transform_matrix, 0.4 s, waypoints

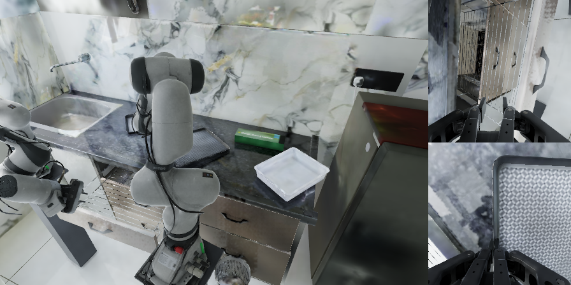R 395 -75 54, 3 -3 -100, 90 -44 4, 5. L -35 46 68, 57 13 -81, -78 -24 -58, 32. Camera -370 -802 896, 70 39 -60, 48 -87 -1
right matrix: 0.445 0.895 0.026 0.395 0.895 -0.444 -0.027 -0.075 -0.013 0.035 -0.999 0.054; gripper: 0.005
left matrix: 0.274 -0.777 0.567 -0.035 -0.961 -0.242 0.133 0.046 0.034 -0.581 -0.813 0.068; gripper: 0.032

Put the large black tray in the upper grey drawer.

right matrix: 0.450 0.891 0.058 0.396 0.893 -0.449 -0.035 -0.080 -0.005 0.068 -0.998 0.113; gripper: 0.000
left matrix: 0.350 -0.804 0.480 0.011 -0.936 -0.321 0.144 0.091 0.039 -0.500 -0.865 0.080
